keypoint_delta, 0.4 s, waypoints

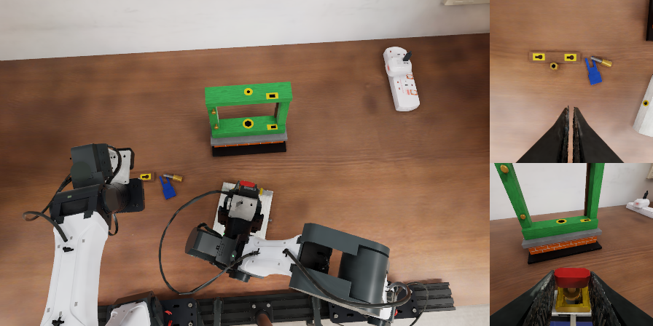R 0 817 250, 18 24 96, 98 3 -19, 35. L -261 768 222, -2 94 35, 100 0 7, 4. Camera 909, 0 93 36, 100 1 0

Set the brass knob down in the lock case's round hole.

R501514500510496500489494505 L500500500496500500505500500
